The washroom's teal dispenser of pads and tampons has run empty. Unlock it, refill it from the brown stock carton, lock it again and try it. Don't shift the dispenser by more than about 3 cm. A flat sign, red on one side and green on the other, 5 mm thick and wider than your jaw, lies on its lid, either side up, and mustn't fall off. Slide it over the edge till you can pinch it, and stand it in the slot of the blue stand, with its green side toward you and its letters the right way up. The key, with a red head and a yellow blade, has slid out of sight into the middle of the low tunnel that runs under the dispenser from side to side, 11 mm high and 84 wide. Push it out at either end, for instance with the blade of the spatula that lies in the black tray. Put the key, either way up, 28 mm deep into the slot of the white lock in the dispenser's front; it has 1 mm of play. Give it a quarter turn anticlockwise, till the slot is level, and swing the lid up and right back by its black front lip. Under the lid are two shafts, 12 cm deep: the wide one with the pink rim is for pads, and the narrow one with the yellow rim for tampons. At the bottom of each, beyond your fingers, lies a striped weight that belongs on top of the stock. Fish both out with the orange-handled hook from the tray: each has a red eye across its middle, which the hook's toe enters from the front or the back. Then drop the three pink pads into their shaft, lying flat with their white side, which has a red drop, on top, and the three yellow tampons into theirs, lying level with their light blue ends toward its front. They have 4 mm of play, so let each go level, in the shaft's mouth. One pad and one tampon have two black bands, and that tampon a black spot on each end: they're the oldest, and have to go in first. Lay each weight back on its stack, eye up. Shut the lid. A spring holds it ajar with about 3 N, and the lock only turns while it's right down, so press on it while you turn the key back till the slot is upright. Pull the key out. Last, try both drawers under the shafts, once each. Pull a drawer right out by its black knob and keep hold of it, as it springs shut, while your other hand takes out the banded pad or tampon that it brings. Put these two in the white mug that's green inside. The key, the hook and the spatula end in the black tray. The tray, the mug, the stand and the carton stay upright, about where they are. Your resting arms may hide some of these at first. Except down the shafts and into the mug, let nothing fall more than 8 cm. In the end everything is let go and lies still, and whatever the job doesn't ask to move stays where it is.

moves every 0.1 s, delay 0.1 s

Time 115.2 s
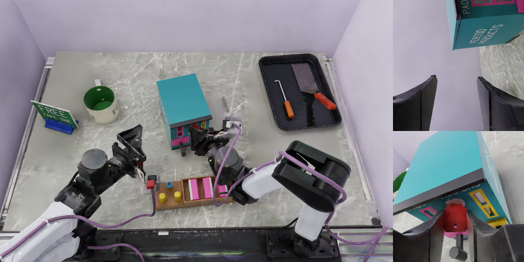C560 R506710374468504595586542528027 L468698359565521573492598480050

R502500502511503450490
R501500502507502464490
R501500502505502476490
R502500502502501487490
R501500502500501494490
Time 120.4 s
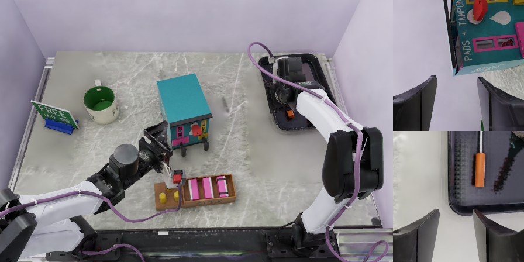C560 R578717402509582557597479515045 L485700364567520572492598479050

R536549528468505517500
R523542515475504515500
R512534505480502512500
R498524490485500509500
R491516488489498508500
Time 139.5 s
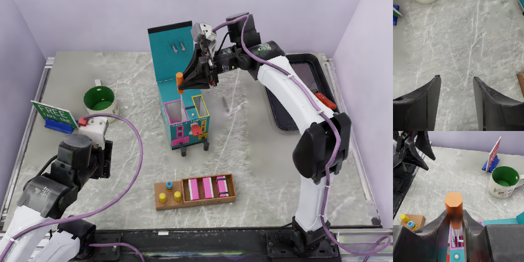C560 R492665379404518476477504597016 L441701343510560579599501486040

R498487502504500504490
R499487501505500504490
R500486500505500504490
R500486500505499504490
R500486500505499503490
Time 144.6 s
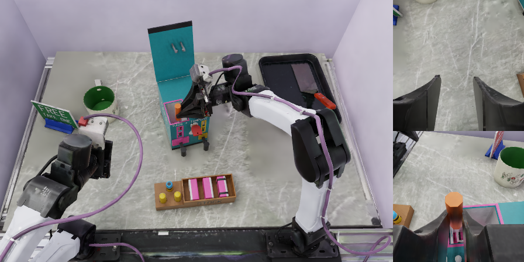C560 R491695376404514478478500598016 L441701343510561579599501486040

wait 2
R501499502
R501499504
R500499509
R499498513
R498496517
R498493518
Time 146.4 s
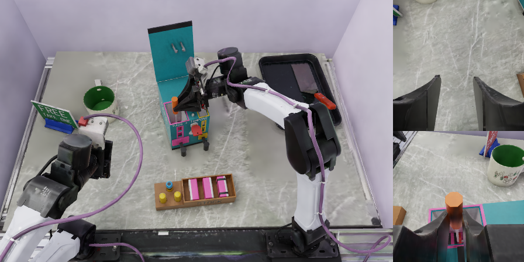C560 R488695382404515478478502598016 L441701343510561579599501486040

R502473498
R502467497
R502459496502498502490
R502451495502498502490
R503445494503498502490
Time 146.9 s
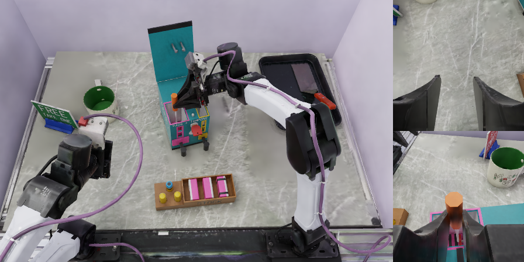C560 R488691382404516478478503598016 L441701343510561579599501486040

R504443493503499502490
R505442492503499503490
R505441491503499503490
R505439491504499503490
R505437490503499502490
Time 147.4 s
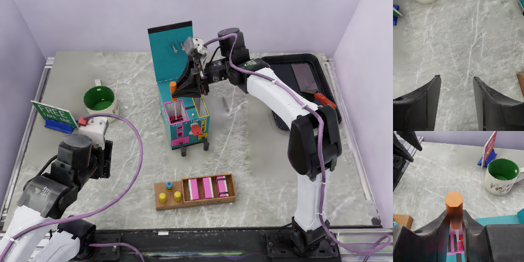C560 R488679383404516478478503598016 L441701343510561579599501486040

R506437488503499502490
R506439487502499502490
R507448488
R506455488
R506469490
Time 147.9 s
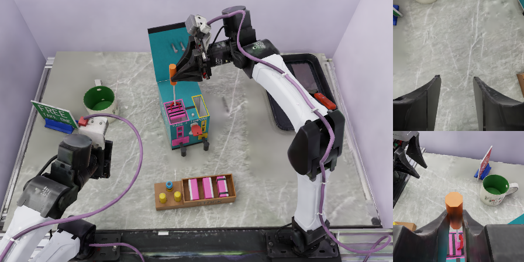C560 R488661383403515479478499598016 L441701343510561579599501486040

R504480492500499500490
R504490494
R503493495
R503494497
R502494498
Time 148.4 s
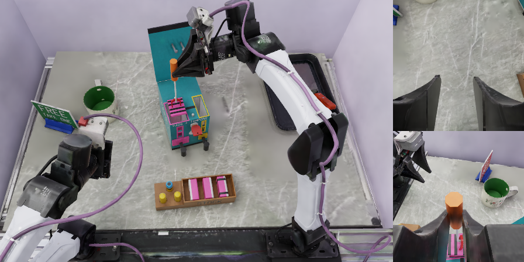C560 R489656381404515479478501598016 L441701343510561579599501486040

R501493498
R501494498
R500496498
R501498498
R500498498
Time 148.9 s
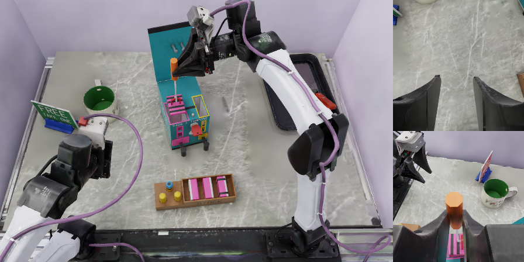C560 R489655381404515479478500598016 L441701343510561579599501486040

R501498499
R500498498
R500498498
R500498498
R501498499
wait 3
R503497499
R506496498
R510493496
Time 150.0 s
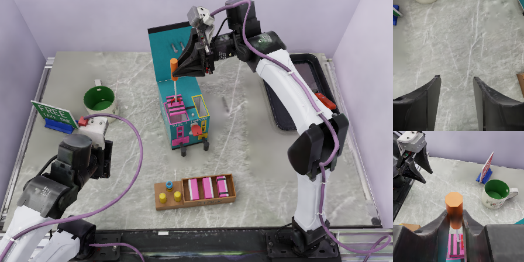C560 R489655380404515478477500597016 L441701343510561579599501486040

R515489494
R521486492502504501490
R526483489503507502490
R531484483504510502490
R533485482504513502490
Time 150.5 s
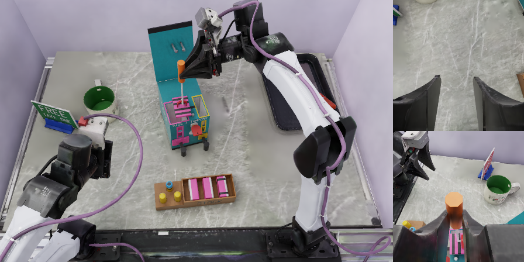C560 R495654378403515480480501598016 L441701343510561579599501486040

R533494485505514502490
R533504490504516501490
R534520492503516501490
R535531493502516500490
R537540491502516500490
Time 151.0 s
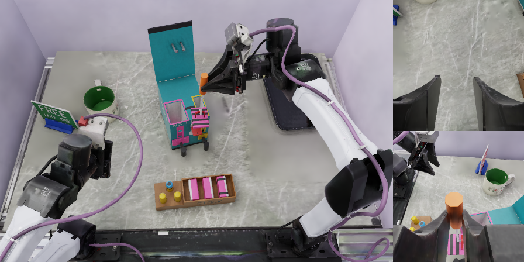C560 R508655368401513492492499600016 L441701343510561579599501486040

R538541491502516500490
R536542491504515500490
R535541493505514501490
R525545499506511501490
R517550504506509501490
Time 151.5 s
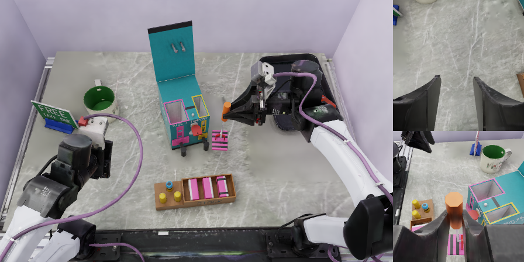C560 R523671360401513507507499600016 L441701343510561579599501486040

R507555508505506500490
R503559509504505500490
R502555510503504500490
R502553510501504499490
R502541510501504499490
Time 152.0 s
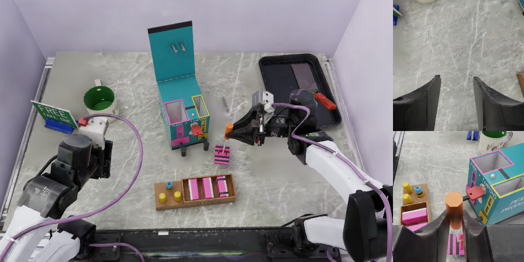C560 R526692359401513510510499599016 L441701343510561579599501486040

R502532508502504499490
R502524507502504499490
R503522506501504499490
R503518506500504499490
R503515505499504499490
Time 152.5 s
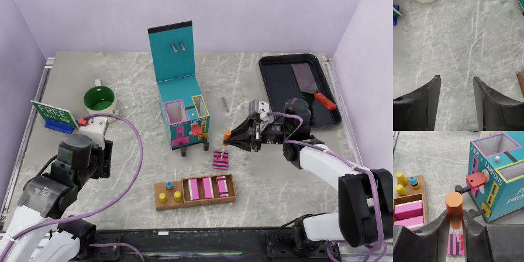C560 R526701359401513510510499599016 L441701343510561579599501486040

R503513504499504499490
R503512504498504499490
R503513503497504499490
R503512504497504498490
R503513503497504498490
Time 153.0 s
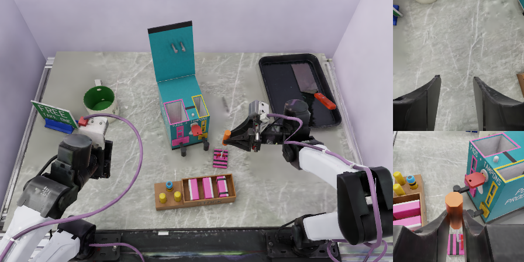C560 R526702360401512511510497599016 L441701343510561579599501486040

R503511503497504498490
R503510502497503499490
R502505502
R501502502
hold
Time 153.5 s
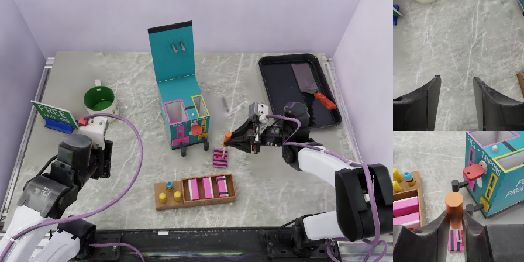C560 R527705361402514513513500599016 L441701343510561579599501486040

hold
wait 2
R498499497
R497499495
R497499490
R497499485
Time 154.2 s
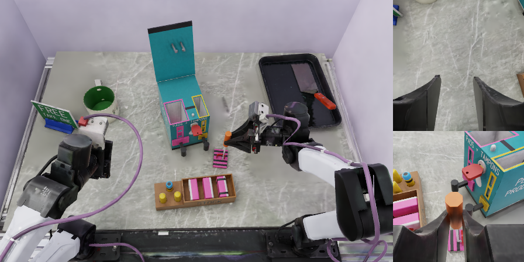C560 R527705361402514514514500599016 L441701343510561579599501486040

R497497482
R495493481
R495493485
R496494489
R497495493
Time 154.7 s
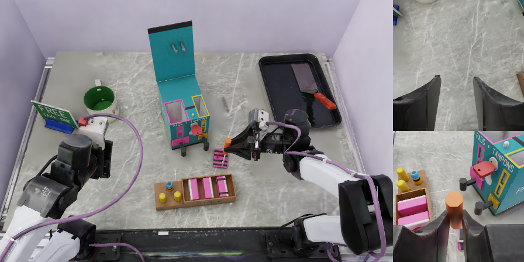C560 R526706355402514514515501599016 L441701343510561579599501486040

R498495495
R498485495501499500490
R498475495500499499490
R497454496
R496437500
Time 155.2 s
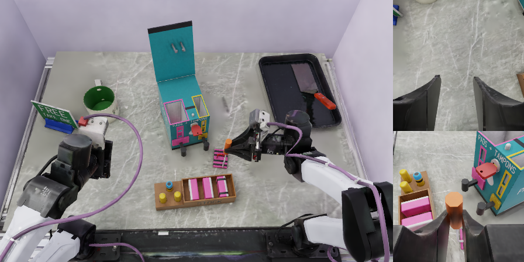C560 R527703354402515515515501599016 L441701343510561579599501486040

R494422503
R493420503498499499490
R488425506496495499490
R485429508495492499490
R476448523494486499490
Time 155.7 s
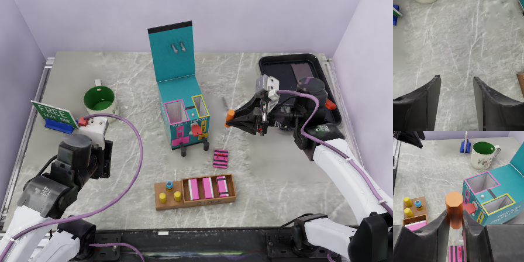C560 R524671360402512515514493599016 L441701343510561579599501486040

R468464535493480498490
R465485543494480498490
R465496544495483498490
R473505530497488499490
R477504519500491500490
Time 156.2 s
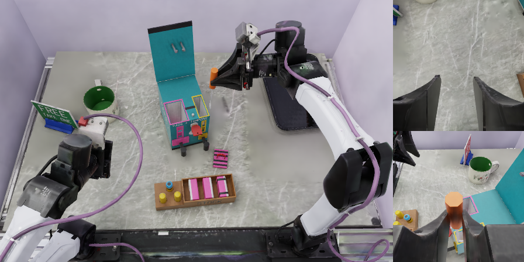C560 R513661381401515500500499600016 L441701343510561579599501486040

R485501505501493501490
R489496498502494502490
R493492494502495502490
R494489492502495502490
R494489492503495502490
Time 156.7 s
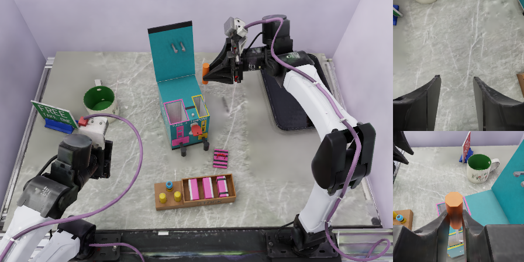C560 R509665387401516497498502600016 L441701343510561579599501486040

R494489492503495502490
R494490492502495502490
R494490492502495502490
R495491492502495502490
R497495494501496501490
R500499496
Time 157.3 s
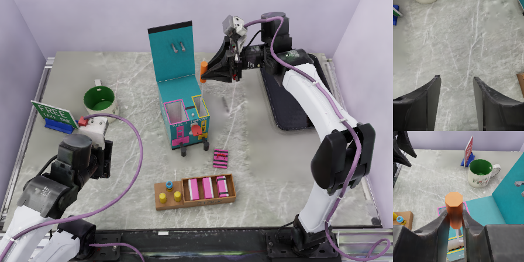C560 R507662386401514494494499600016 L441701343510561579599501486040

hold
R501502500
R501502501
hold
hold
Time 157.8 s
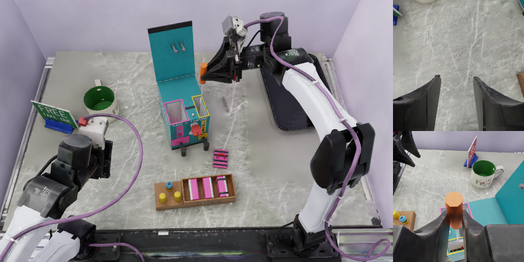C560 R507662385401514492492499600016 L441701343510561579599501486040

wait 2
R501500502
R502501503502501501490
R502508503
R502513502503500502490
R500523499
R499527496
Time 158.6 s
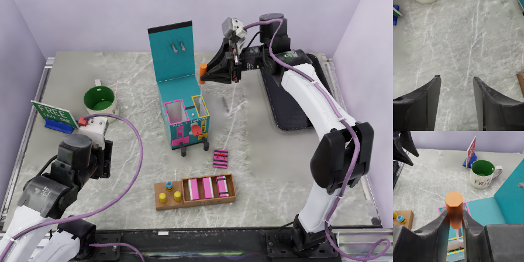C560 R507665385401514492492498600016 L441701343510561579599501486040

R500528493503500502490
R500527492504500502490
R502528491505500502490
R501526490506500503490
R501526491506500503490
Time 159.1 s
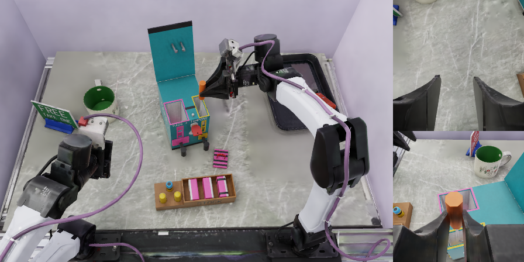C560 R507681384401514492492502600016 L441701343510561579599501486040

R501527492506500502490
R500521494505500502490
R500519495504500502490
R499515496
R499513496501500501490
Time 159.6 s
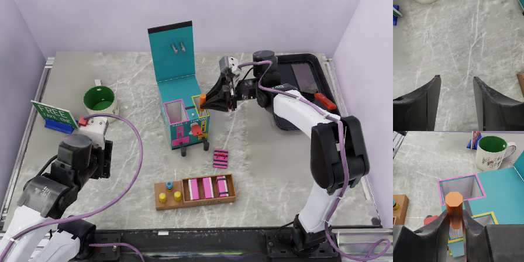C560 R508691382401514492492499600016 L441701343510561579599501486040

R499509497
R499508496
R500508496
R500508495
R500508495
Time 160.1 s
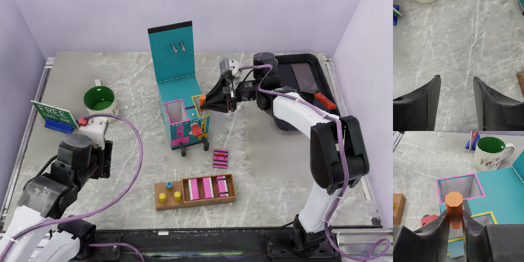C560 R508692382401513493492497600016 L441701343510561579599501486040

R500508495
R500507496
R499504498
hold
hold
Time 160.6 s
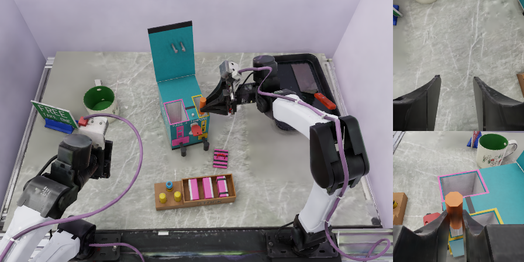C560 R508694381401513493492499600016 L441701343510561579599501486040

hold
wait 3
R501500502
R502500504
R501499509
R501498513
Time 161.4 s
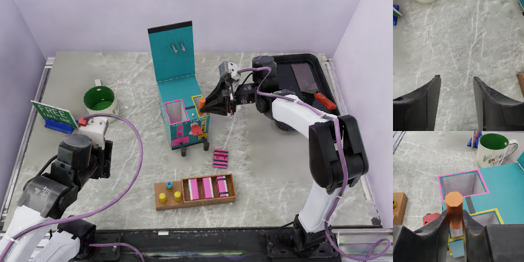C560 R508695381401513492492499600016 L441701343510561579599501486040

R501495517
R501495520
R501495519
R502495517
R503495513
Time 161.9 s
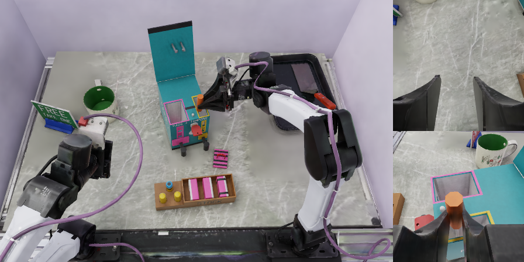C560 R506695385401512490490500600016 L441701343510561579599501486040

R504495511502502499490
R504495509502502499490
R504495509502502499490
R504492508502503499490
R504490508502503499490
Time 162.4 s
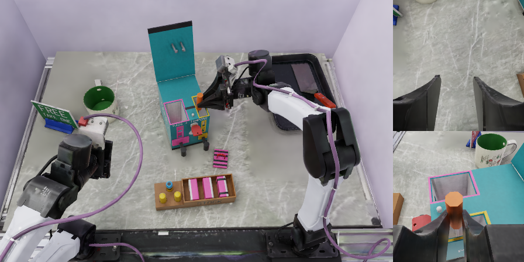C560 R506695386401513490490501599016 L441701343510561579599501486040

R504485506502503499490
R504480505
R503472504502502500490
R502466502503502500490
R503459502503502500490
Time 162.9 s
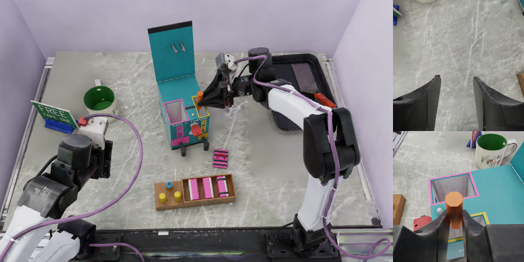C560 R506693386401513490490503599016 L441701343510561579599501486040

R503453500503502500490
R503447499504502500490
R504442497505501501490
R504440496505501501490
R504442495504501501490
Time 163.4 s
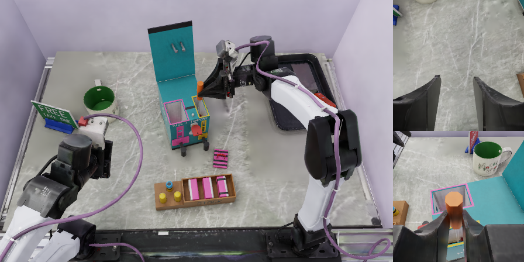C560 R506683388401514490491504600016 L441701343510561579599501486040

R504444493503501500490
R504446492
R505445491
R505445491503501500490
R505450491503501500490
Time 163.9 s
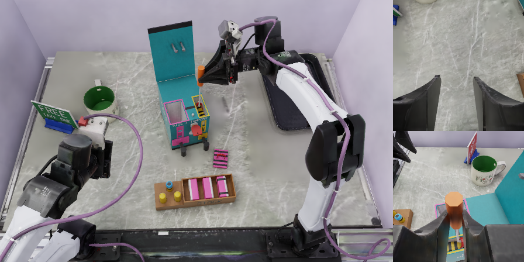C560 R506667388401514491491502600016 L441701343510561579599501486040

R505456491503501501490
R504470492
R504481494
R504484494
R504483495
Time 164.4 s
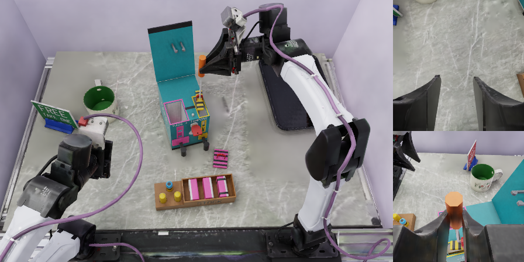C560 R506658387401513491491501600016 L441701343510561579599501486040

R504483496
R504484496503501500490
R504484496503501500490
R503486496503501500490
R502491497
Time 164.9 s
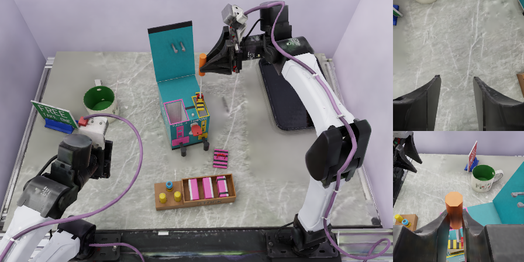C560 R506656387401514491491501600016 L441701343510561579599501486040

R501495497
R501495498
R501496499
R501498500
hold
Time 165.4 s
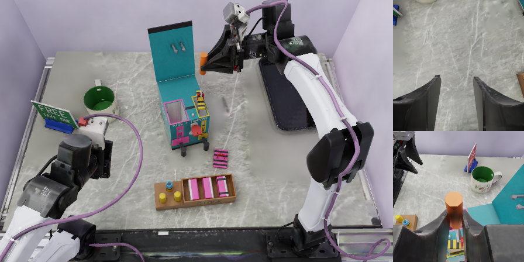C560 R507654386401514491491499600016 L441701343510561579599501486040

R499503502
R499503502
R500503501
R500503501
R500503501
R499502501
R499502501
R499503501
R500502501
R500502501
R500502501
R500502501
R499502501
R502501501
R506499501
R511496500
R517493500
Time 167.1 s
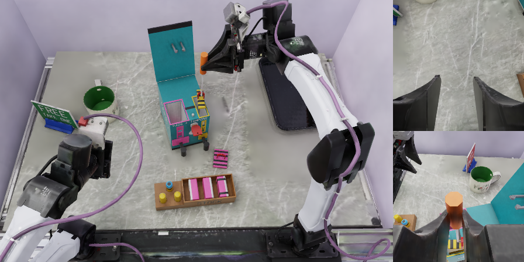C560 R507654386401514492492499600016 L441701343510561579599501486040

R523490500500502501490
R527491499500503501490
R532495496499505502490
R535495491499506502490
R536498488502506502490
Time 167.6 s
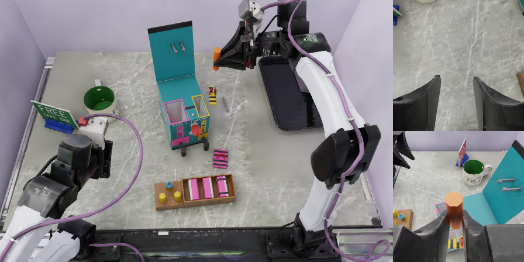C560 R517654389401515500500500600016 L441701343510561579599501486040

R534497490506506503490
R529513492507504503490
R526529494506503503490
R523541497506502503490
R522546498507502502490
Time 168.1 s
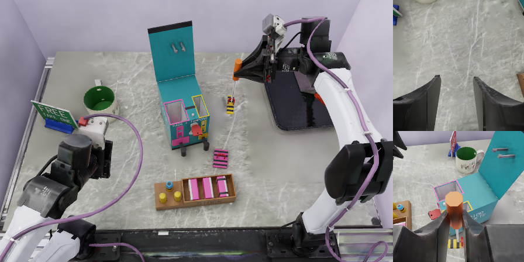C560 R530662387402516510511501599016 L441701343510561579599501486040

R518545500508501502490
R513542500510500502490
R506542500511498503490
R502545499510497503490
R499544499508497503490
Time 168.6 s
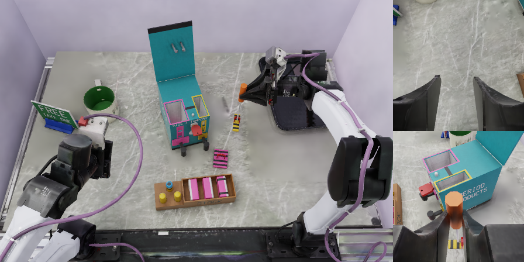C560 R536686386403516515516502599016 L441701343510561579599501486040

R499543501506497503490
R499537501504497503490
R499529500502497503490
R499519499502497503490
R499514498502497503490
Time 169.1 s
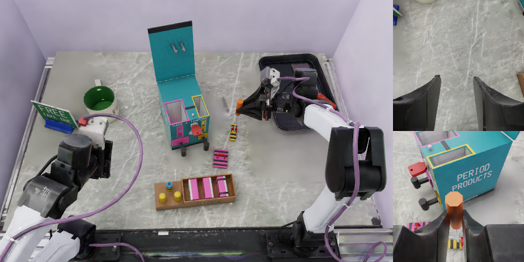C560 R536702386402516515516499599016 L441701343510561579599501486040

R499510497500497502490
R500509496499497502490
R500506496498497502490
R500505495498497502490
R500504495498498502490
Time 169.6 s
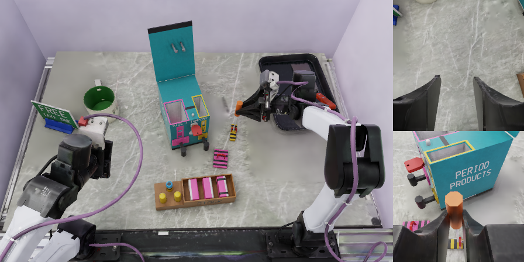C560 R536704387402515515515497599016 L441701343510561579599501486040

R500504495497498502490
R500504495497498502490
R500504495497498502490
R500504496497498502490
R500504496497498502490
R500503497
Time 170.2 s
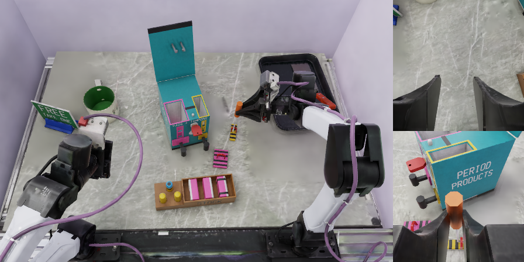C560 R536704386402514514514498599016 L441701343510561579599501486040

R500501498
hold
hold
hold
hold
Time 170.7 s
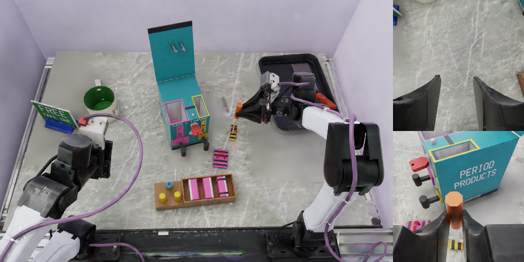C560 R536705385402513512512499599016 L441701343510561579599501486040

R499500498 L506499497497496498500
R498500496 L513499495494492496500
R497500491 L540499488487493492500
R496497487 L560498483482493488500
R496494486503500499490 L575502480478492488500
R496493484 L578507479475490490500
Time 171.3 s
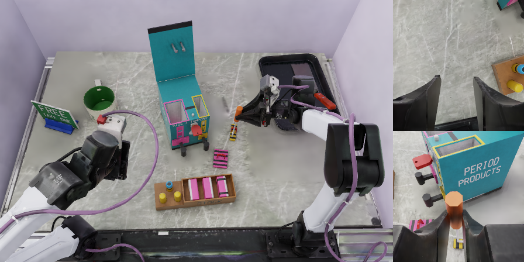C560 R536706383402513512512501599016 L457701340518570569598493483040

R497493488 L577512482475487494500
R497493491 L576515484476486496500
R496492496 L576518487478486499500
R496492498 L576521488479486501500
R496481498501501499490 L575526491482487504500
